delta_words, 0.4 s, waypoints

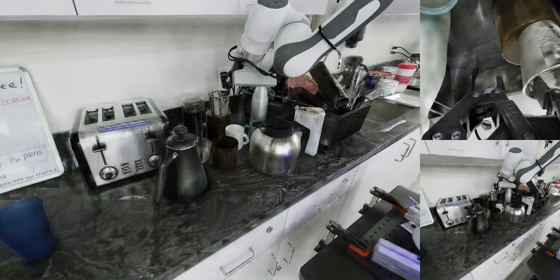R 83 232 773, -20 82 54, -98 -11 -19, 39. Camera 583, -1 50 87, 100 3 0

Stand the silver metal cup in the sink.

R left 17 down 19 away 13 tipleft 1 open 1
